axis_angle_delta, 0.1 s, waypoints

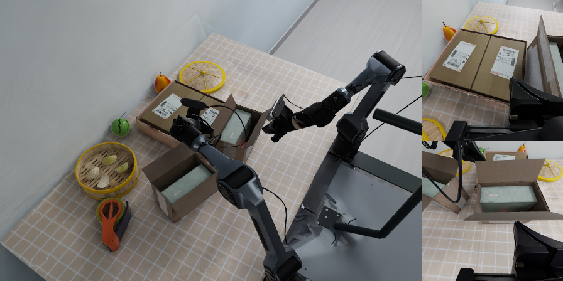R 258 -111 156, 70 6 -71, 9 -100 0, 0. L 478 -5 153, 18 -67 -72, -97 -24 -2, 0. Camera 1 692 1140, 32 -53 -79, -85 -52 0

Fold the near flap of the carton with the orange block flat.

right position: 3.8 0.4 1.9; rotation: 0.05 0.35 0.94 0.6
left rotation: -0.02 -0.35 0.94 0.9
